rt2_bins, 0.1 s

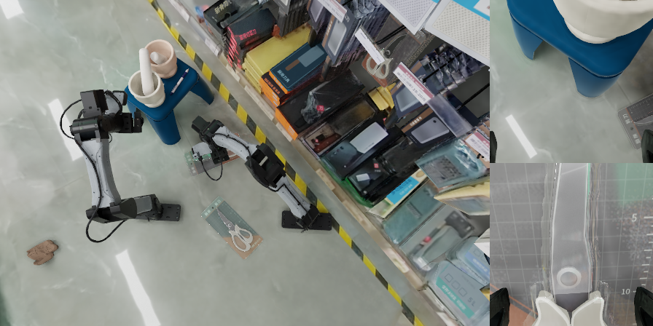R 269 78 17, -4 8 -100, 91 42 0, 87. L 280 356 312, 47 0 -88, 1 -100 1, 98. Camera -107 -101 1271, 26 4 -97, 6 -100 -3

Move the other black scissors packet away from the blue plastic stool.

0 128 128 128 128 128 128 135 128 128 128 128 128 128 0
